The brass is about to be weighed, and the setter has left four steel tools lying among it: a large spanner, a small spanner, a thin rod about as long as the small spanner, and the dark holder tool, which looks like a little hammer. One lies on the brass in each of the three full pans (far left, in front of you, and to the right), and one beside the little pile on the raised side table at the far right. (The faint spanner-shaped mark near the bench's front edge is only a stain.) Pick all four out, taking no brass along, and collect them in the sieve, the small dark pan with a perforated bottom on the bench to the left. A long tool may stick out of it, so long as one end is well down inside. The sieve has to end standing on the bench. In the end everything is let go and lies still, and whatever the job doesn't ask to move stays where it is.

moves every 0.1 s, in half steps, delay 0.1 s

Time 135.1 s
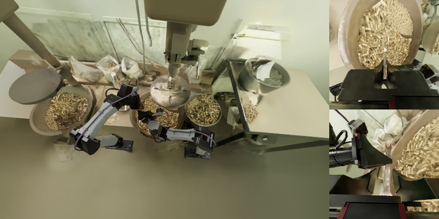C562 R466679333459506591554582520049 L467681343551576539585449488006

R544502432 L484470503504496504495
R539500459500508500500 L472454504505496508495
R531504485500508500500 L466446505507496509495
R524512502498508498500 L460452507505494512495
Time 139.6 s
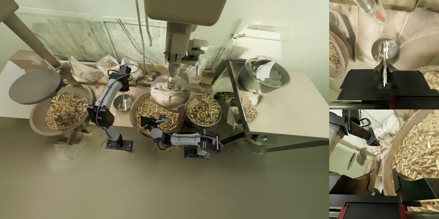C562 R472679323460506591555582519050 L422684383465581547593528522006

L446552551509486537495
L449570538507486534495
L452582530505488532495
L464590521504490526495
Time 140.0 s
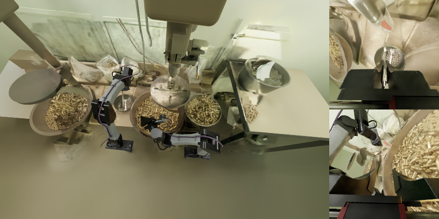C562 R472679323460506591555582519050 L416692390452574547588539528006

L473586516506492520495
L481574510505494516495
L485560509507496511495
L487552507505496512495
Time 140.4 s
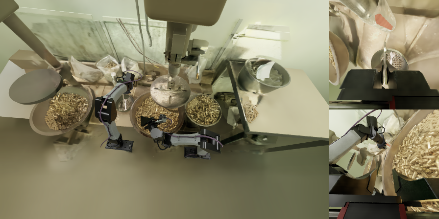C562 R472679323460506591555582519050 L414705392447572545585544530006

L486546503503496512495
L486542501503496512495
L486536497501496512495
L485532493501496512495
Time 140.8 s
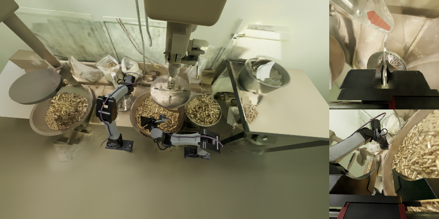C562 R472679323460506591555582519050 L414710393447571547585543531006

L485530493499496510495
L485532491499498510495
L485534491497498510495
L485536489497498510495
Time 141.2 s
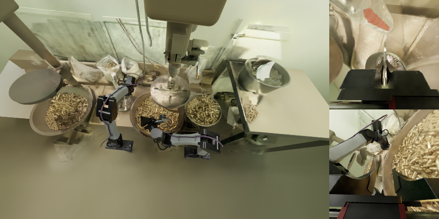C562 R472679323460506591555582519050 L414712393447570548585543531006

L485530491497496510495
L485524489497496510495
L485520489497496510495
L485516489497496510495
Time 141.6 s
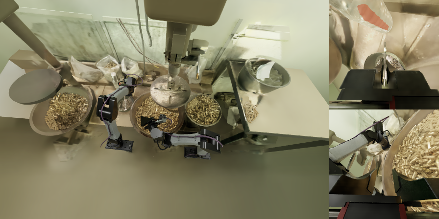C562 R472679323460506591555582519050 L414714394447570548585543531006

L485516489497496510495
L485516489497496510495
L487516489497498510495
L491510491499498508495
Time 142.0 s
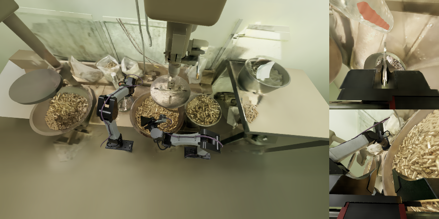C562 R472679323460506591555582519050 L413716393445569547584545532006

L494504497
hold
L500496502
hold
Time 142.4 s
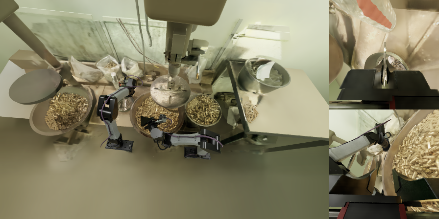C562 R472679323460506591555582519050 L412717392443568546582547533006

hold
hold
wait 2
L502500498498500498525
L502500500500500498525
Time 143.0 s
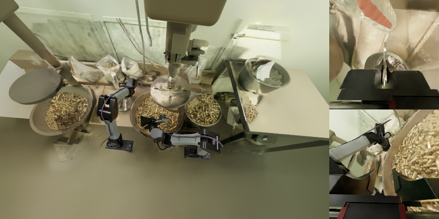C562 R472679323460506591555582519050 L412717392442567546582548532008

L504500500500500498520
hold
hold
hold
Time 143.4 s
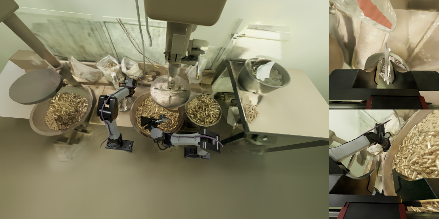C562 R472679323460506591555582519050 L412716392442567546582548532030

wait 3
L511484491
L521468482
L528438476
L534406473
L526374478
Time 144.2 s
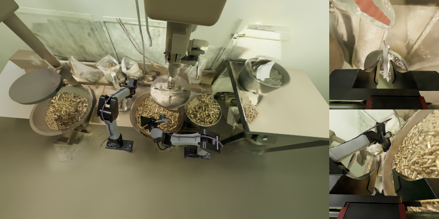C562 R472679323460506591555582519050 L415715390443569545582548530030

L514360479506498499500
L502372478
L498392474
L496430472496496504500
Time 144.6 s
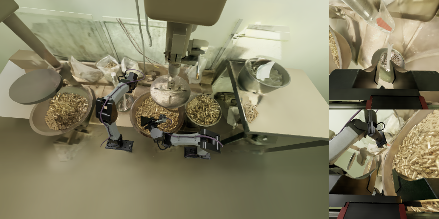C562 R472679323460506591555582519050 L418697391444568548583546532030

L496458474
L496478476
L496480482
L497478488
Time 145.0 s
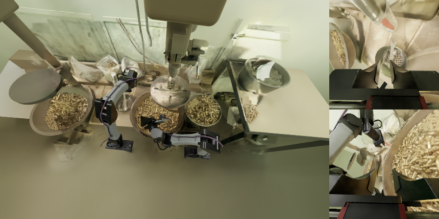C562 R472679323460506591555582519050 L418693389443569545582548531030

L499478494
L500480498
L500484500
L500492502
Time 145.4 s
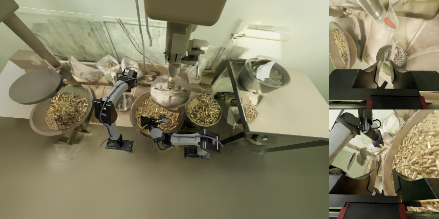C562 R472679323460506591555582519050 L418691387442568545582548532030

hold
hold
hold
hold
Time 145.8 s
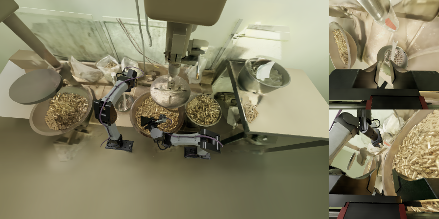C562 R472679323460506591555582519050 L418690387442568546582548533030

hold
hold
hold
hold
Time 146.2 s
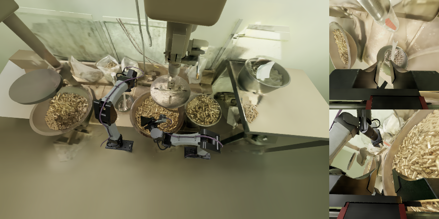C562 R472679323460506591555582519050 L418690387442568546582548533030

hold
hold
hold
hold
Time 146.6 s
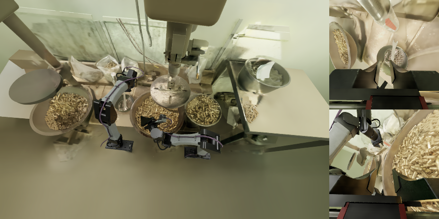C562 R472679323460506591555582519050 L418690387442568546582548533030

hold
hold
hold
hold
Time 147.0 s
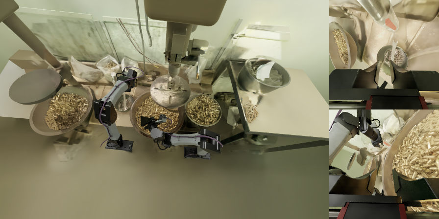C562 R472679323460506591555582519050 L418690387442568546582548533030

done
